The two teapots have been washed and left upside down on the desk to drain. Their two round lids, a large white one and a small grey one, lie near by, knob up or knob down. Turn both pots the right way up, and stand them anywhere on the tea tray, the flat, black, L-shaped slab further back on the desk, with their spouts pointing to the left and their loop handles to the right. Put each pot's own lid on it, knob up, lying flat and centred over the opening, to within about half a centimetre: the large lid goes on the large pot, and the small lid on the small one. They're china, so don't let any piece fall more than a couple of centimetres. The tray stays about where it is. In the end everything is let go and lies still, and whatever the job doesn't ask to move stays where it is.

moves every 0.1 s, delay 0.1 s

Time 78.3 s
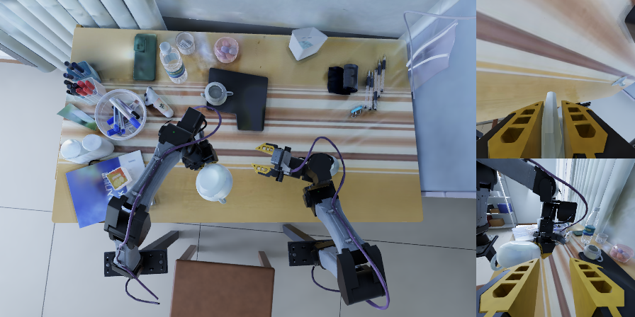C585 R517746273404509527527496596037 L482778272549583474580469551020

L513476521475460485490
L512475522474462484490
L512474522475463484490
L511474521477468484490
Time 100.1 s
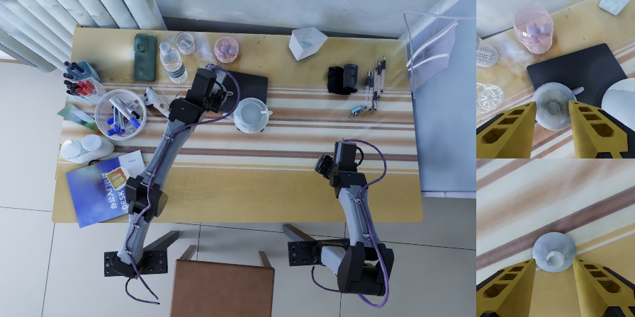C585 R579786270509597525591502459048 L484777331526585546589498454040

R500509501 L474441483501498500500
R500509500 L456428483503495499500
R500509499 L445426486505494499500
R500509498 L442435488504493499500
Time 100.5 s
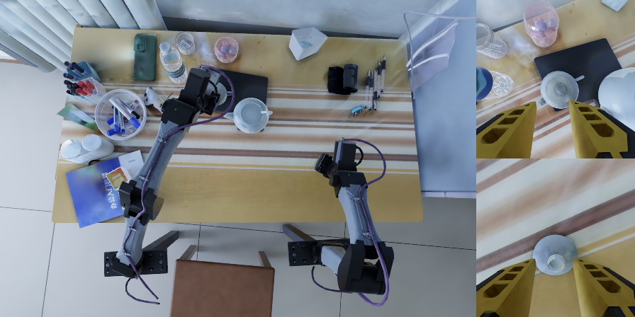C585 R580786271509596526591502459048 L474765327523586546591498459040

R500508498498500500460 L459455490503496499500
R500505499499500500460 L475474489500498500500
R500502501500500500473 L491486487
R500502499499500500478 L498488488
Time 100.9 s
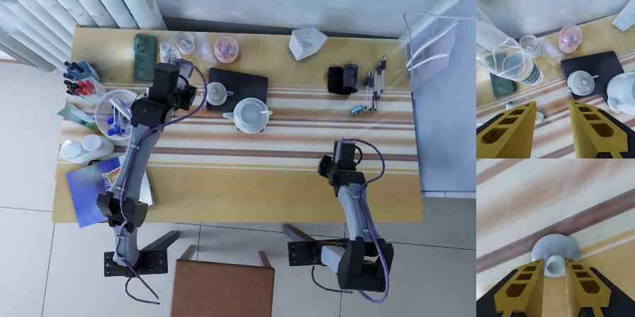C585 R580788271509596525591502459023 L461756328519585549594499465040

R500502499499500500478 L502486490
R500502499499500500478 L503485491502503499500
R499496491496500500490 L504484491502503499500
R499491484492500500490 L504484491502503499500
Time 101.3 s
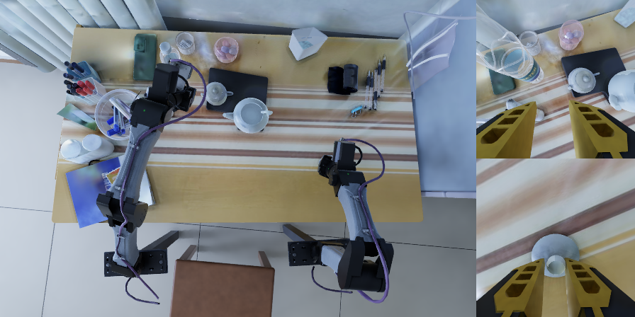C585 R580788271509596525591502459023 L461757327519586548594499465040

R493473489493497500490 L503481494503502498500
R487456495495494500490 L502483496503501498500
R472443510499487500490 L502490497
R458436522502481500490
